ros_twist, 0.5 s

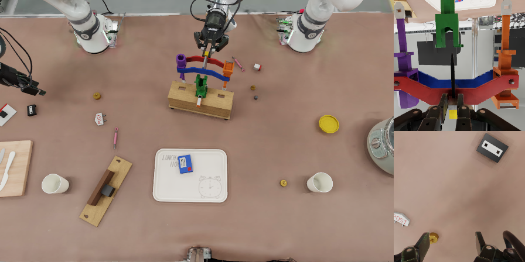R 345 -663 146, -12 34 -93, -69 -71 -17, 63. L 296 38 300, 98 -22 1, 22 98 -1, 14. Camera 852 20 1050, -33 -2 -94, -1 100 -2

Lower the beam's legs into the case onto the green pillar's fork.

right_twist: {linear: {x: 0.041, y: -0.133, z: -0.078}, angular: {x: -0.16, y: 0.13, z: -0.65}}
right_gripper: {position: 0.064}
left_twist: {linear: {x: 0.000, y: 0.001, z: 0.000}, angular: {x: 0.00, y: 0.01, z: 0.00}}
left_gripper: {position: 0.000}
